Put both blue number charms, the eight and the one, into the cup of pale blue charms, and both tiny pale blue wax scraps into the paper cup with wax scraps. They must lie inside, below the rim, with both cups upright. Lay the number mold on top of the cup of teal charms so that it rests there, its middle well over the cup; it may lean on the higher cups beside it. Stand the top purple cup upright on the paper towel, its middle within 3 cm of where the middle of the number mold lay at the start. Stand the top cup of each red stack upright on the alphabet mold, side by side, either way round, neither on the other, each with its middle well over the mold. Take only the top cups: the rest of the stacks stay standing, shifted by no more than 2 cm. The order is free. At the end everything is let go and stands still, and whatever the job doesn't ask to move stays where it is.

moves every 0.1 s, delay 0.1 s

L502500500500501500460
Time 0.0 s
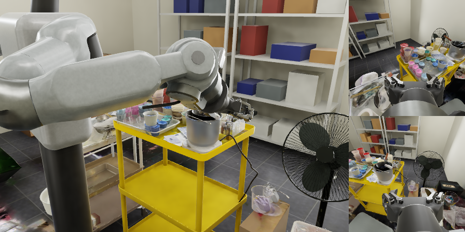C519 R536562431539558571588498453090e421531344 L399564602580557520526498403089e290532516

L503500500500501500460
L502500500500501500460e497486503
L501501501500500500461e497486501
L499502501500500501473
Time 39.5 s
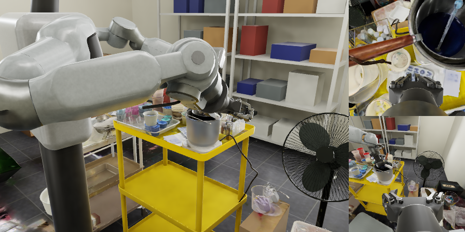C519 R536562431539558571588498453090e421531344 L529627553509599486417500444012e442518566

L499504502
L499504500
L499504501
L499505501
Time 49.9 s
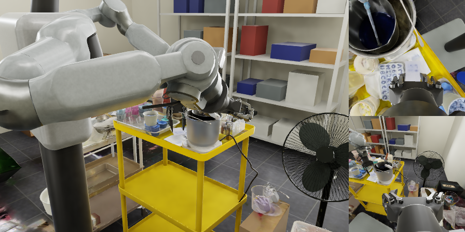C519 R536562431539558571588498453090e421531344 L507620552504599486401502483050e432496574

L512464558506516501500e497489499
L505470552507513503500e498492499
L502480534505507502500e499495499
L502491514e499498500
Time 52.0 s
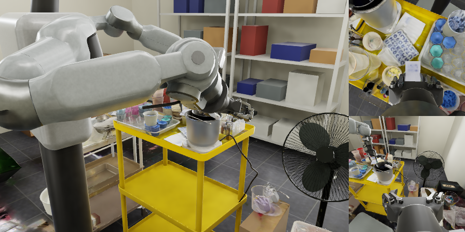C519 R536562431539558571588498453090e421531344 L517614588496599489404499529050e439507569

L501501502
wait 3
L500501500
L501502502
L501502504
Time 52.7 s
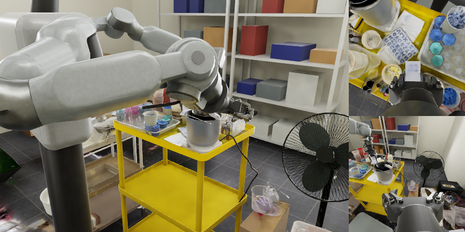C519 R536562431539558571588498453090e421531344 L518615589496599489404499530050e439509569

L501502504
L501502503e497509504
L501502501e496509505
L502503499
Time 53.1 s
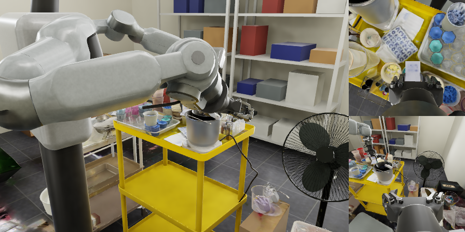C519 R536562431539558571588498453090e421531344 L518616590496599489405499530050e439511569

L501502501
L500503501
L500503500
L500504500
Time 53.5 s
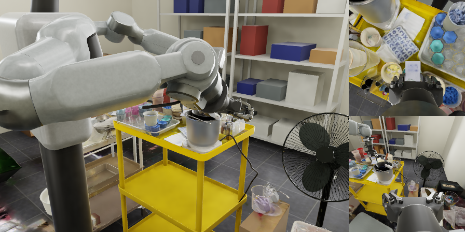C519 R536562431539558571588498453090e421531344 L518616590496599489404499530050e439512569

L500500500
hold
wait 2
L500500500500500500514
L500500500500500500511
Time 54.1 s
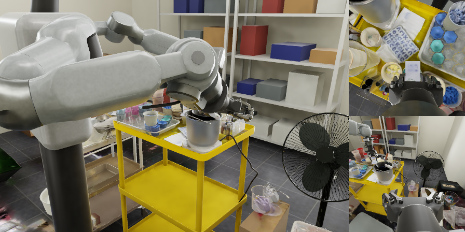C519 R536562431539558571588498453090e421531344 L518616590496599489404499530052e439513569

L500500500500500500507
hold
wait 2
L500480504498498493500
L499460507496496485500
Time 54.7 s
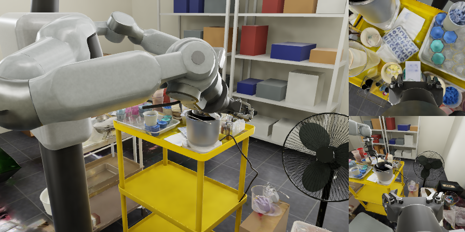C519 R536562431539558571588498453090e421531344 L519615589500599487404504528060e434508573

L497447511496495482500
L497450502495497483500
L497452500495497484529e447477525
L497451504495496483529e447483522
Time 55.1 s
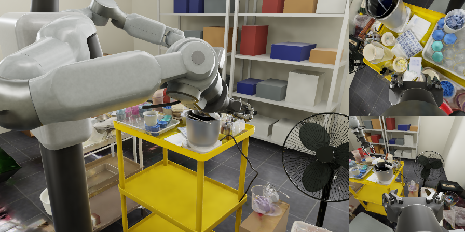C519 R536562431539558571588498453090e421531344 L518594595526595483407530520069e417495585

L500470500497498490520
L499491498499500498505
L501500495
hold
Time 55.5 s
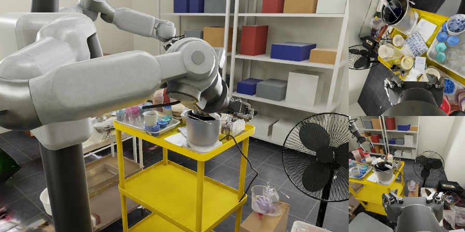C519 R536562431539558571588498453090e421531344 L518586595535592481409538517089e404491589

hold
L463503539506500505500e481494505
L388506606514499516500e448485512
L408503589511497513500e457488509
L425500562507496510500e467492505
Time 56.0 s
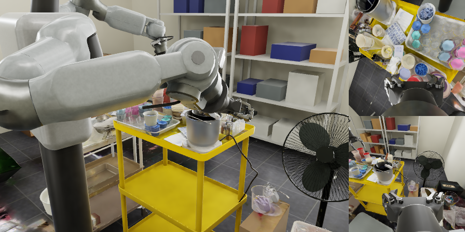C519 R536562431539558571588498453090e421531344 L488588624522597493404523518089e395489592

L462499524503501506500e485495501
L480499518502498502500
L502499499
L501499499
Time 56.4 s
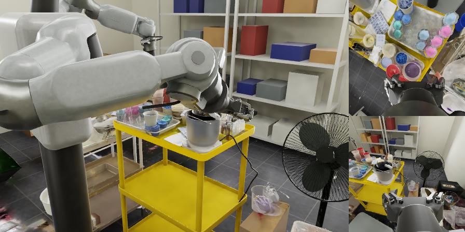C519 R536562431539558571588498453090e421531344 L479588630516599496403517520089e389487593

hold
hold
hold
hold
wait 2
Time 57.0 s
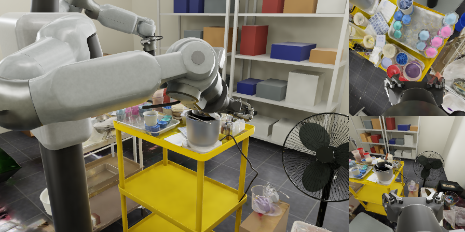C519 R536562431539558571588498453090e421531344 L479588630517599496404517520089e390488593

hold
L503511499e506503500
L508531498e515510500
L506538497e518513500
L500523499e510508500
L499506502
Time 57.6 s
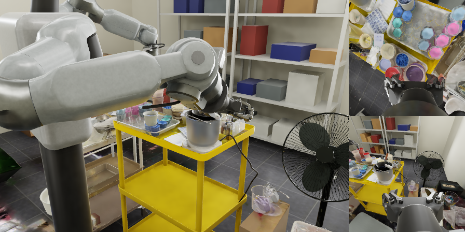C519 R536562431539558571588498453090e421531344 L481598629517599496404517520089e394490593

hold
hold
hold
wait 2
L500500500500500500470
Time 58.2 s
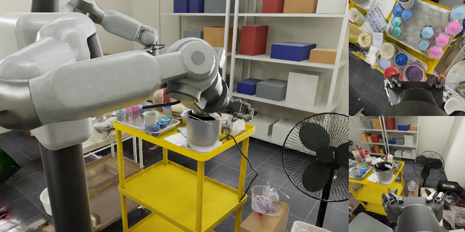C519 R536562431539558571588498453090e421531344 L481598629517599496404517520085e394490593

L500500500500500500470
L500500500500500500480
L500500500500500500494
L500500500500500500494
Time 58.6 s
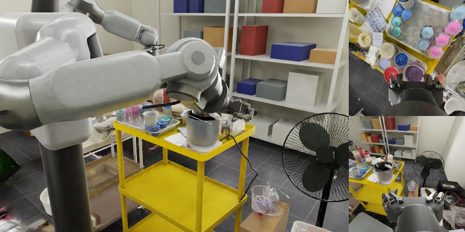C519 R536562431539558571588498453090e421531344 L481598629517599496404517520066e394490592

L500500500500500500494
L500500500500500500504
hold
L500493499500497500500
L500486497500495501500
L503474487499490501500
L506466479499486501500
L508468472499488501500
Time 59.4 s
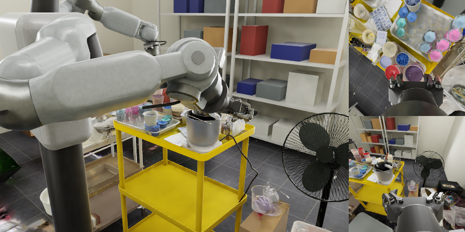C519 R536562431539558571588498453090e421531344 L481590626515599498401515504066e393486591

L507474470499490501500
L504486481500495500500
L502494493
hold
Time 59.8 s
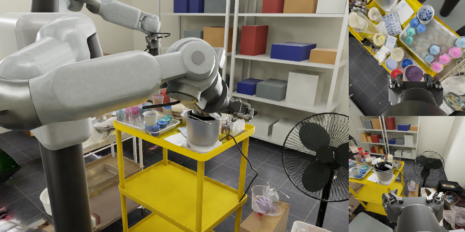C519 R536562431539558571588498453090e421531344 L483584618514599499401514496066e392481590

hold
hold
hold
hold
L505502494499499500500e503501500
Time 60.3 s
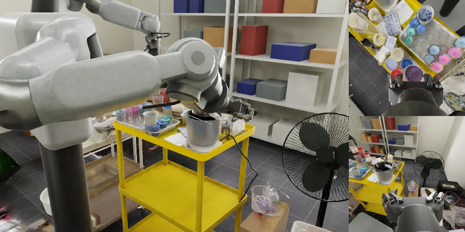C519 R536562431539558571588498453090e421531344 L483583618515599499401515495066e393481590

L516510479499498499500e511502498
L530520458498498497500e521503496
L537530437496497497500e529505494
L538537423496496498500e536508492
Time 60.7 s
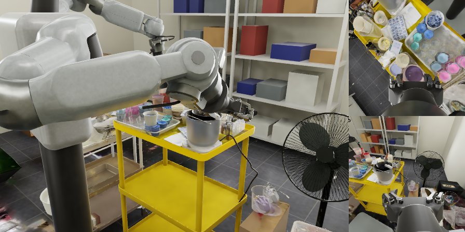C519 R536562431539558571588498453090e421531344 L494590605519598498402519489066e400482588

L533543414497496499500e541511489
L524545409498496500500e542513487
L512546410499496501500e541516485
L501543415500497502500e539517484
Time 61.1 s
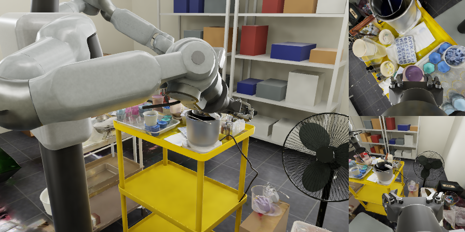C519 R536562431539558571588498453090e421531344 L505607570521598499404521481066e415486583

L492537425502498504500e535517484
L487530438502499504500e529515485
L487522452501500502500e521511488
L489513472501500502500e512507493
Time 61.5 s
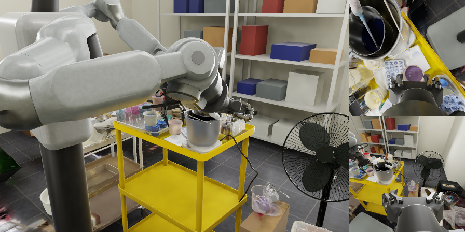C519 R536562431539558571588498453090e421531344 L501620545517598503404518478066e427492577

L495505487e505504497
L499501495
L499501498
L499501499
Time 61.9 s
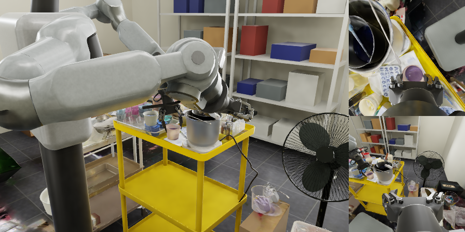C519 R536562431539558571588498453090e421531344 L500620543517599503404517479066e429493576

L499501498
L499501498
L499501499
L499501498
L499501498
L499501498
L499501498
L499501498
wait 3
L500502500
L500504500
L500504500
L501503501
L502503502e504495495
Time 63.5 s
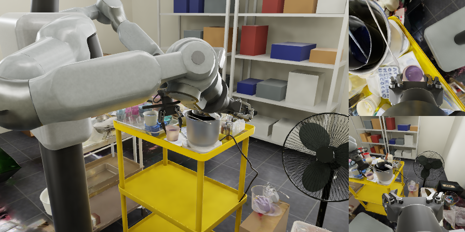C519 R536562431539558571588498453090e421531344 L500622542516599503404516478066e429493576

L502503502e505495495
L500500500
L500500500
hold
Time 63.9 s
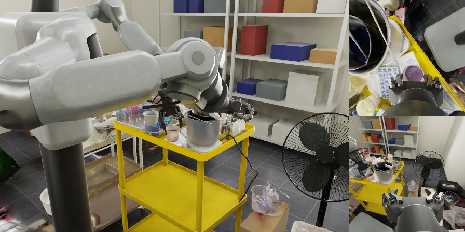C519 R536562431539558571588498453090e421531344 L500622542517599503404517478066e430493575

hold
L500500500500500500524
L500500501500500500524
L500500501500500500518
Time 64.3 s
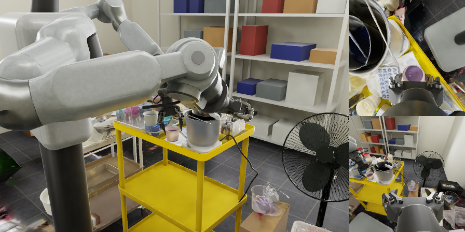C519 R536562431539558571588498453090e421531344 L500622542516599503404517478085e430492575

L501500501500500500505
L501500500
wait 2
L495484509498497498500e485488508
L484456520495492495500e456468521
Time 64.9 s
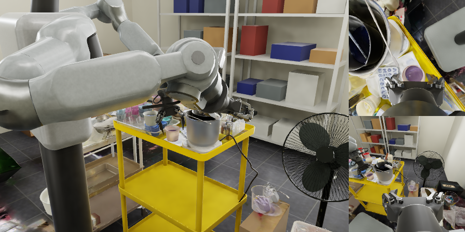C519 R536562431539558571588498453090e421531344 L499620542517599501404517477089e426490576

L481448521494491494500e447465522
L489471508497496496500e471481510
L496493499
L499500498
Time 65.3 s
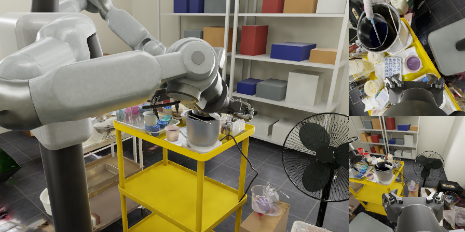C519 R536562431539558571588498453090e421531344 L494607548522597498408521468089e415482582

hold
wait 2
L503499505e499500500
L510498515499499499500e499501501
L520496530498498499500e497503503
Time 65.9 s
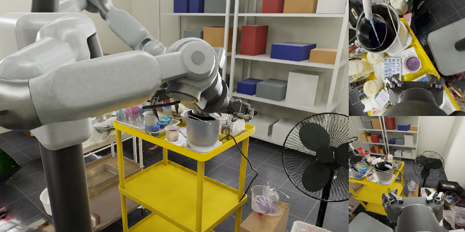C519 R536562431539558571588498453090e421531344 L496607549523597497408520468089e415483582

L525494548498496498500e496505504
L528492564498495498500e495506505
L524489579499496498500e494508506
L519485591501496498500e493508507
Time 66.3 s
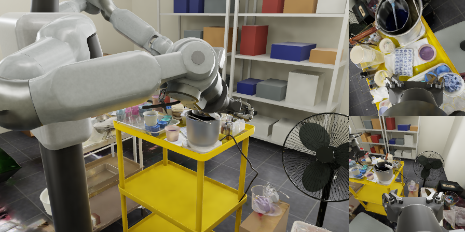C519 R536562431539558571588498453090e421531344 L506603571524597494409521464089e413484583

L507483599503496500500e493509507
L496480602504496501500e494509506
L485478602504496502500e493508506
L475478597505497503500e494508505
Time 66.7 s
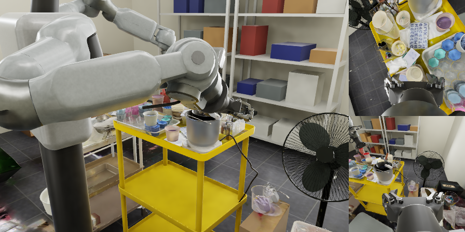C519 R536562431539558571588498453090e421531344 L505596610523597498410520462089e410487586

L468479587506497504500e494507505
L467481571505497505500e495506504
L472485553504498504500e497505503
L482491533503499502500e498503502
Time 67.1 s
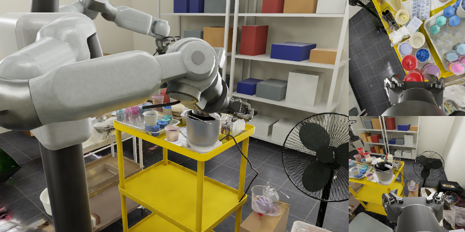C519 R536562431539558571588498453090e421531344 L494588639517598505409517461089e409490587

L491497514e498502501
L497501503
hold
hold
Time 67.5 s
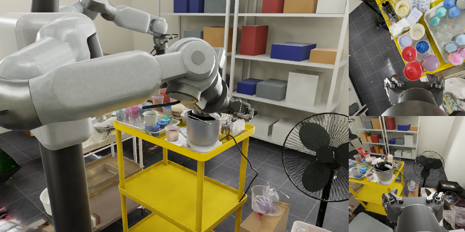C519 R536562431539558571588498453090e421531344 L491587642516599507410517461089e409492588

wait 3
L502511501e504507501
L506531501e510520501
L506537499e511523501
L503520498e506513500
L502502501
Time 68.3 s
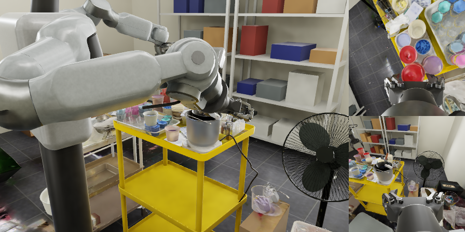C519 R536562431539558571588498453090e421531344 L493598642515599506409516461089e411497588

L502497501
L502499500
L502499500
L501498500
L501498501
L501499501
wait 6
L501499500500500500470
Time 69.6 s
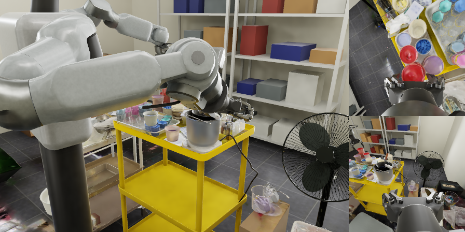C519 R536562431539558571588498453090e421531344 L493598643516599506410517461089e411497588

L501499500500500500470
L500500499500500500480
L500500499499500500493
L500500499499500500493
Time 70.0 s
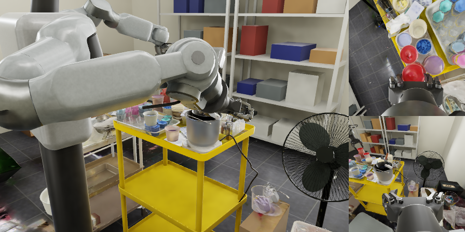C519 R536562431539558571588498453090e421531344 L493598643516599506409517461067e411497588

L500500500500500500493
hold
hold
L501492497
L501484495500499500490
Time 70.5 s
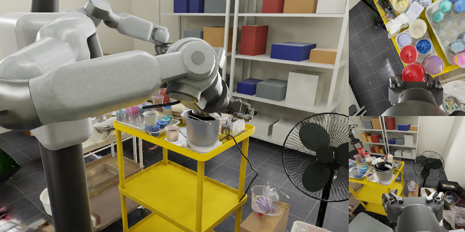C519 R536562431539558571588498453090e421531344 L493597642515599506409517461067e411495588

L503470485500497500490
L505462475500497500490
L509460466500498500490
L509464462
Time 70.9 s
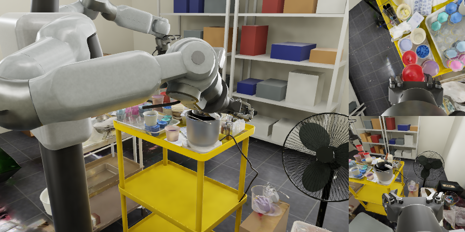C519 R536562431539558571588498453090e421531344 L495583634515599508411517457067e408487587

L508467460499499500490
L509468458499498500490
L508471461
L508474464500499500490
